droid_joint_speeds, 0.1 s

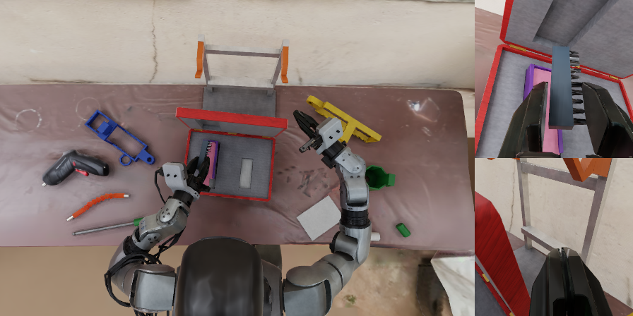R joints -35 -47 -6 -3 42 26 38, 382 -149 229, 74 67 -11, 67 -74 2, 0. L joints -11 41 -11 -52 -85 29 52, 272 84 155, 87 -31 -38, -12 -89 44, 27. Camera 158 2 860, 17 -1 -98, 4 -100 2

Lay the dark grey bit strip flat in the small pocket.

[0.00, 0.00, 0.00, 0.00, 0.00, 0.00, 0.00, 1.00, -0.34, -0.46, -0.72, 0.14, 0.55, 0.16, 0.67, 0.99]
